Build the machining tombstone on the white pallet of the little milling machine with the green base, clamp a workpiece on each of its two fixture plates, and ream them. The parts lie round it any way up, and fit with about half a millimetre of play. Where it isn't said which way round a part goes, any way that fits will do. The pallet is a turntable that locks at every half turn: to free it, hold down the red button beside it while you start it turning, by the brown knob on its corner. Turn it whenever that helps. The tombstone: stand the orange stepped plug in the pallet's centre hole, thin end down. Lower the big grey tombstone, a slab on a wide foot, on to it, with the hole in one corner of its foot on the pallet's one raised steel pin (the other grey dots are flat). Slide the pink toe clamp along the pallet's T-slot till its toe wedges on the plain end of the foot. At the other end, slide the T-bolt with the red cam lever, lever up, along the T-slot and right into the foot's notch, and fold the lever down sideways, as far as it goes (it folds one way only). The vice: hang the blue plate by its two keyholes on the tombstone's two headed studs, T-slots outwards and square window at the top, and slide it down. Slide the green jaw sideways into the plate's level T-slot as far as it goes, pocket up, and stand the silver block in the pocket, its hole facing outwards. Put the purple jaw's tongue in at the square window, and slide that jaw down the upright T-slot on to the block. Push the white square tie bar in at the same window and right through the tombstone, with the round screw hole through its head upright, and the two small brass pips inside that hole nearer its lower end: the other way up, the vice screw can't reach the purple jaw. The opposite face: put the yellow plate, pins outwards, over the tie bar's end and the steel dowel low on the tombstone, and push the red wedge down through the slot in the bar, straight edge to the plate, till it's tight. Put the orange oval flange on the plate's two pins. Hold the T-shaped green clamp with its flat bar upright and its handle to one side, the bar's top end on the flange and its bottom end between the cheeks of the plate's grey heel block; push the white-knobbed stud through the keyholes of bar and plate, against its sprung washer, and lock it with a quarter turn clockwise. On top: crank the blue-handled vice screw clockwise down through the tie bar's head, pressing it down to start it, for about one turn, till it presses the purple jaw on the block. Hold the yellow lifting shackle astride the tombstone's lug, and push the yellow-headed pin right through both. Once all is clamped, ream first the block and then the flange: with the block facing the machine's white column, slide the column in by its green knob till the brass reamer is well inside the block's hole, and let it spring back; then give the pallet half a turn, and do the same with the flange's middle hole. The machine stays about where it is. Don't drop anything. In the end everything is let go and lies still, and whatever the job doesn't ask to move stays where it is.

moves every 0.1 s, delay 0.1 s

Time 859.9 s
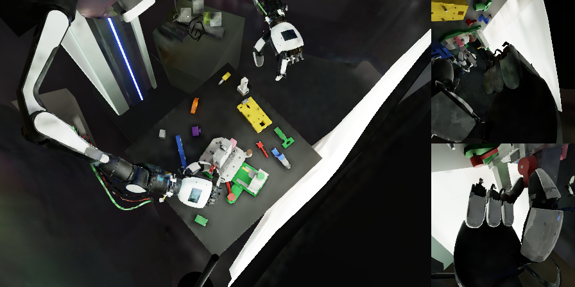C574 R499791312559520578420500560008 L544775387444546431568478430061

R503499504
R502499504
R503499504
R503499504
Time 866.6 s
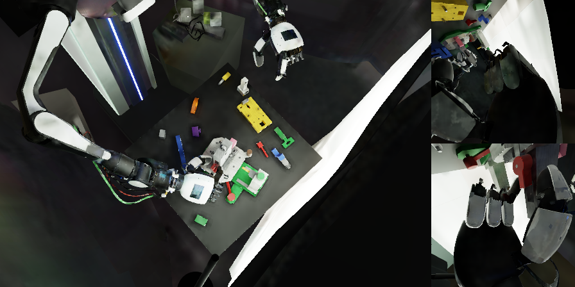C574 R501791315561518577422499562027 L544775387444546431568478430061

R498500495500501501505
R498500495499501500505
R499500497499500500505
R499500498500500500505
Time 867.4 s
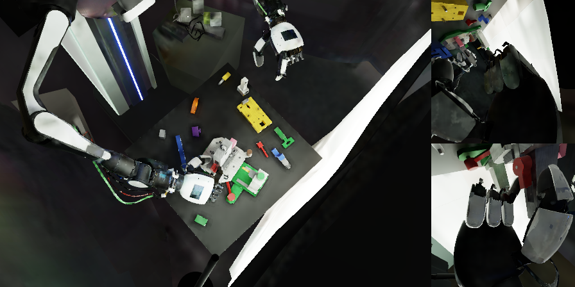C574 R500791315561518577422498562028 L544775387444546431568478430061

R493501503
R493500504502500502500
R494498505503500504500
R494497504503500505500
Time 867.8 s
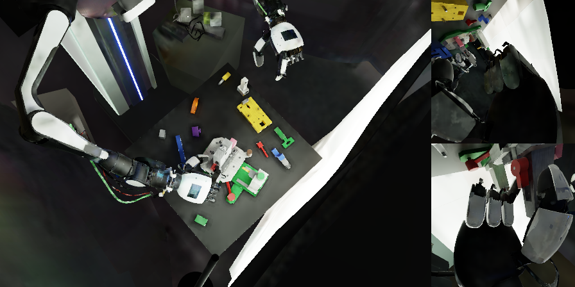C574 R498791316561518577422495563028 L544775387444546431568478430061

R494497503503500505500
R495498503503500505500
R495499503503500505500
R496499502502500503500
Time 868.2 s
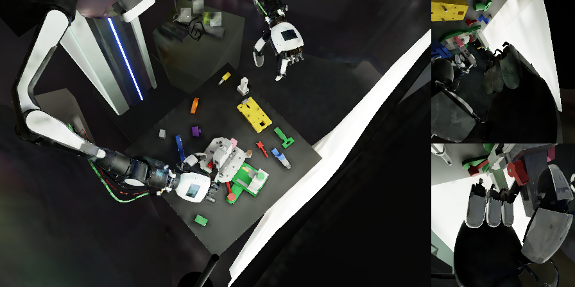C574 R496790317560518578423488562028 L544775387444546431568478430061

R498500501
hold
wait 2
R498500502501500503500
R496501503502500505500
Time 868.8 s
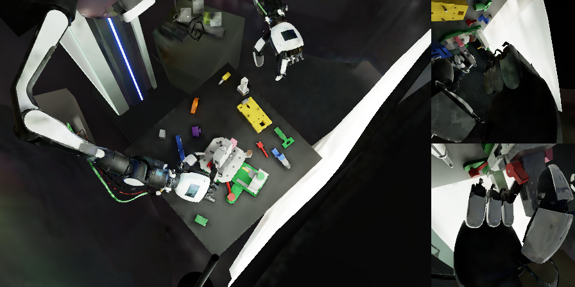C574 R496790317560518578423485562028 L544775387444546431568478430061

R495502503503500505500
R496502503503500505500
R496503502502499505500
R496503502502499505500
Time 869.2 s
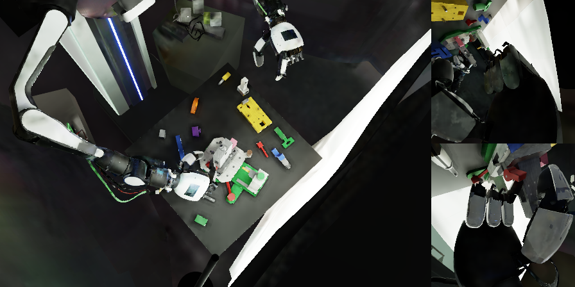C574 R494791319559518579425476561028 L544775387444546431568478430061

R497504501502500505500
R498505500502500505500
R498506500502500505500
R498507500501499505500
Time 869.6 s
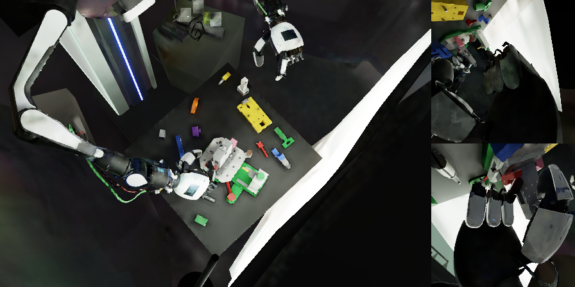C574 R493791320558517580426469560028 L544775387444546431568478430061

R499508500500499504500
R499509500
R499510500
R499511501
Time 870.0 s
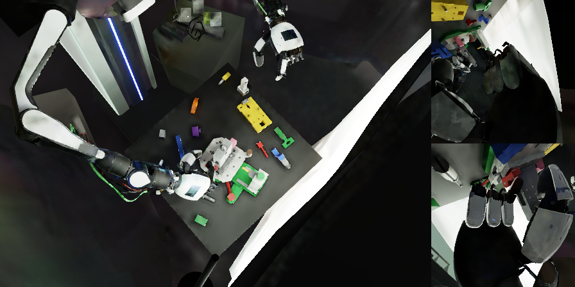C574 R493792320557517580427466559028 L544775387444546431568478430061

R498512501
R497514501
R497515501
R497516501499500503500
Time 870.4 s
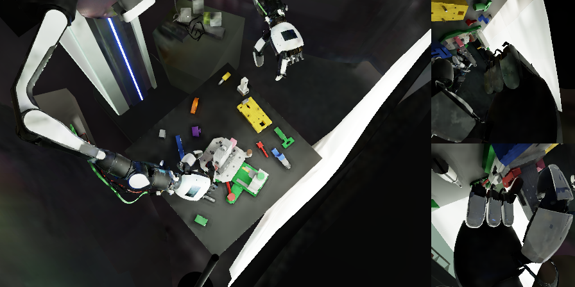C574 R493792319557515580426467559028 L544775387444546431568478430061

R497518501499500503500
R497519502498500504500
R496521502498500505500
R496522503499500505500
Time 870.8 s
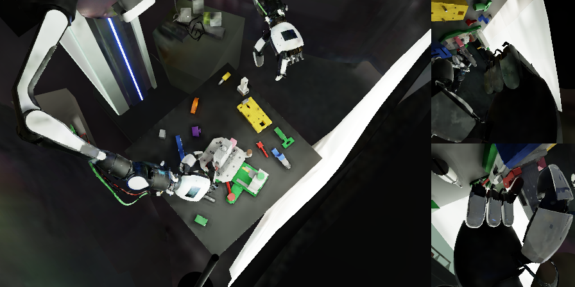C574 R494792319558514580425469559027 L544775387444546431568478430061

R500500500500500500500
hold
R500503500
R499503498
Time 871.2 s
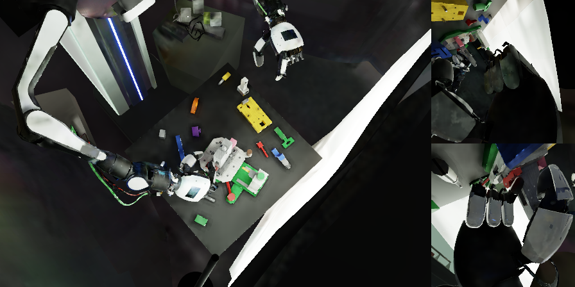C574 R494792319558513580425469559027 L544775387444546431568478430061

R499503499
R499495500
R499487499
R500490499
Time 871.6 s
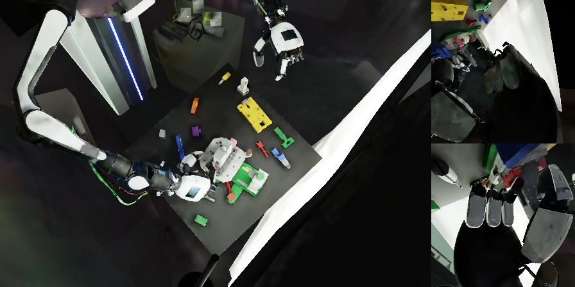C574 R494792319558514580426468559027 L544775387444546431568478430061

R501493498
R500497499
R500498501
R500498501
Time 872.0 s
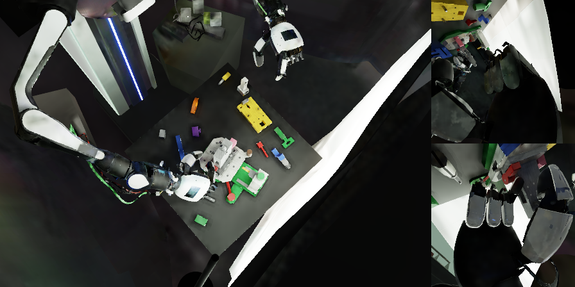C574 R493791319558516580426468559027 L544775387444546431568478430061

R501498501
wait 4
R496495494
R492491488
R484487481494496498500
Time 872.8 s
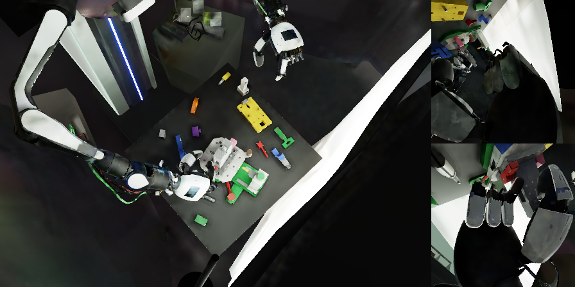C574 R493789319558514581426467559027 L544775387444546431568478430061

R479484476489493497500
R480488483484487496510
R483493491480481495510
R487496500481477495506
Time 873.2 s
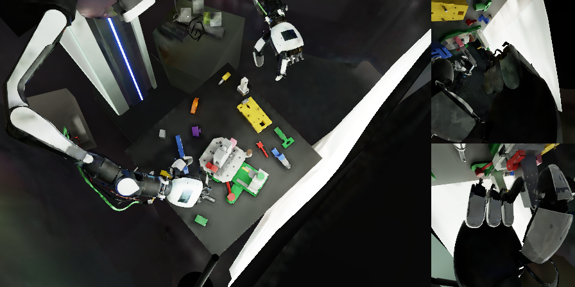C574 R486785313546527585417480552028 L544775387444546431568478430061

R490497504482475495506
R491498505482475495505
R491498506482475495505
R491499507483475495505
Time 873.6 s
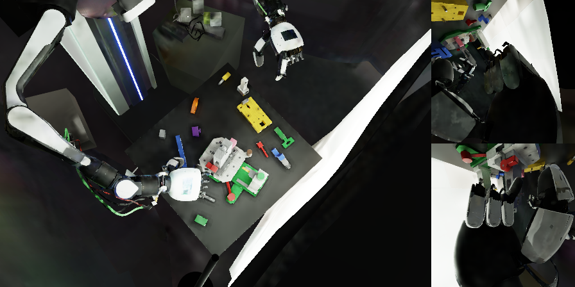C574 R481785314518549585403496523029 L544775387444546431568478430061

R491499507484474495500
R490504508485475497500
R490508509487476498500
R493518511492484500500
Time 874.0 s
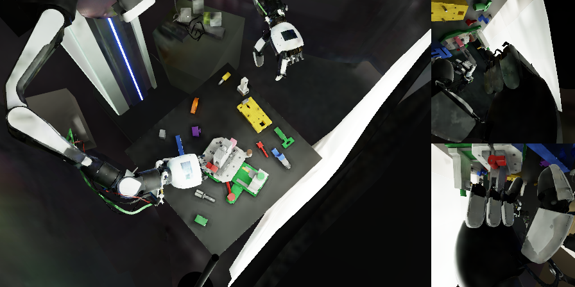C574 R476786316493567574401502488030 L544775387444546431568478430061

R496525512497492502500
R497519509499497503500
R498510505
R500503501
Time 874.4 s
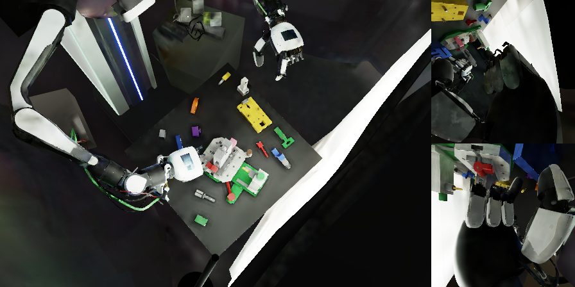C574 R475792320483571568403500476030 L544775387444546431568478430061

hold
hold
R500506503
R500511505
R499513505501499501500
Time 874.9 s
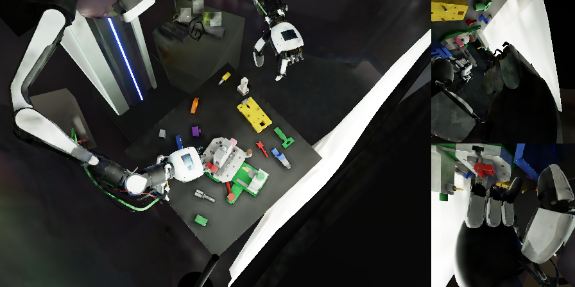C574 R475793319484572568403501477030 L544775387444546431568478430061

R498509505
R500507505
R500507504
R499508503
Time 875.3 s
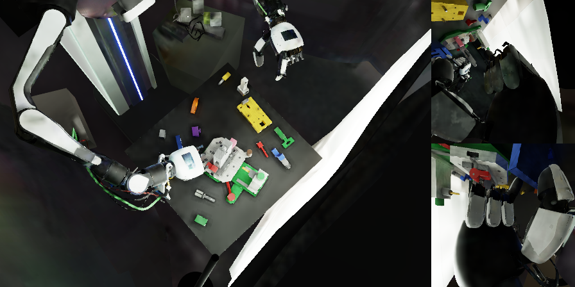C574 R475796321483571569403500476030 L544775387444546431568478430061

R499509505
R499509504
R499507503
R499504502500500501468
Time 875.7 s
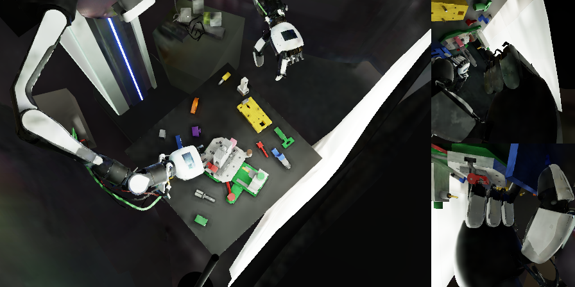C574 R475799322483571569403500476030 L544775387444546431568478430061

R500502501500500501468
R500501501500500500482
R500500501500500500491
R499501501500499501491
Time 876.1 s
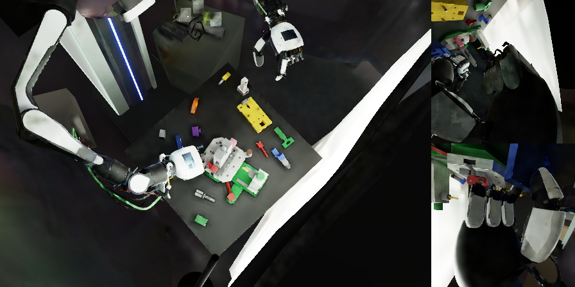C574 R475799322483571569403500476012 L544775387444546431568478430061

R499501501500499500491
R500500501
hold
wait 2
R500488500 L488496504501501506522
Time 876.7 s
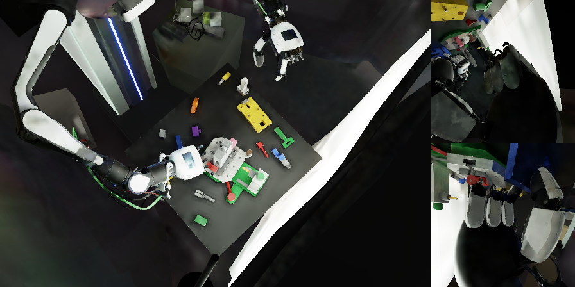C574 R475799322483571569403500476013 L544775387444546431568478430061

R500475500 L476491508502502512522
R507460511501496496491 L466486515504503519516
R514449518502492491491 L462482520506502525510
R520453535502484492491 L465486520507500526507
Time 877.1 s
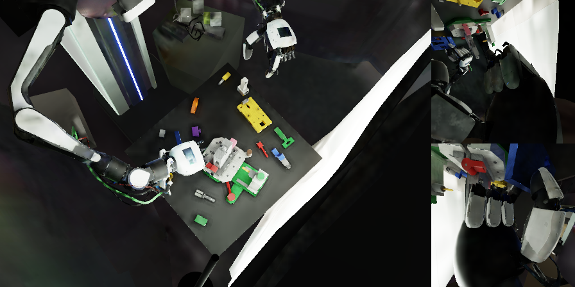C574 R476791325480570568404500472013 L533771391432532434569496428074

R524461547500479496491 L468490518508498526505
R529471556495475499491 L470497514508496527500
R533477563492472501491 L471502511508495527500
R535485567487471503491 L473507508507493527500
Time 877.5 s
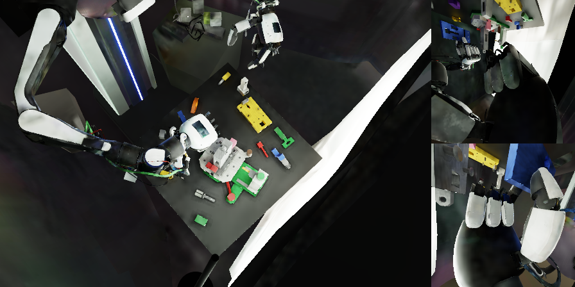C574 R483779340465573559414500449013 L520767397427509433566530432076

R536490568483471504491 L473511507507492527500
R535494568482473503491 L475513504507490528500
R533496569482475503491 L474516503507489528500
R527496557487482500491 L475517501506489527500
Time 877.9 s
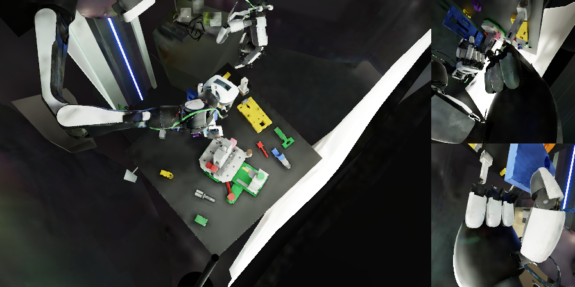C574 R496777365442579522439477425013 L510770399439486422555563446076

R522495547492487498491 L476518500505488528500
R512495526497493498491 L478519498504487528500
R506497509498497498491 L478521497504487528500
R502497500 L477522495504487529500
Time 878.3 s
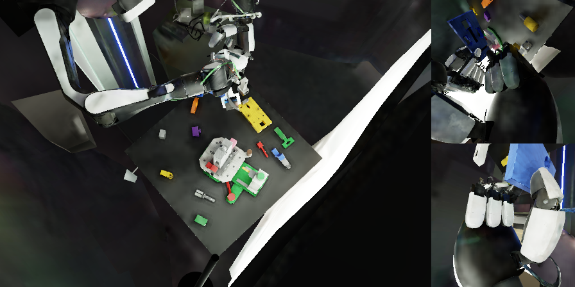C574 R502776378441580510448472419013 L503776397463472412536584458076

R502497498 L477523493504486529500
R502497499 L478522490502487527500
R501497499 L480520487501488525500
R500498500 L485510480499493517500
